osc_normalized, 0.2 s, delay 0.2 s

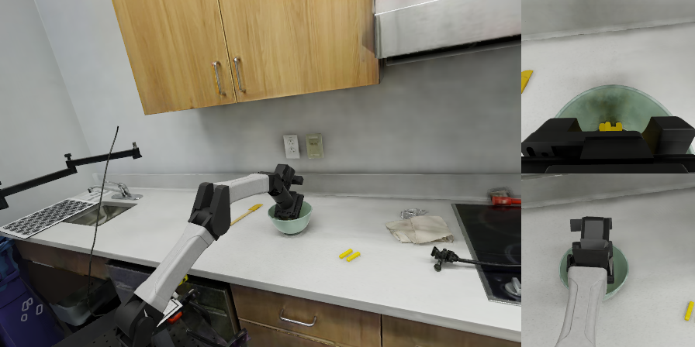R 596 188 28, 55 27 -79, 41 -91 -2, 39. Camera 33 -554 558, 50 80 -32, 81 -57 -16

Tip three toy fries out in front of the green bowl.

[0.002, 0.003, 0.000, 0.000, 0.000, 0.000, 1.00]
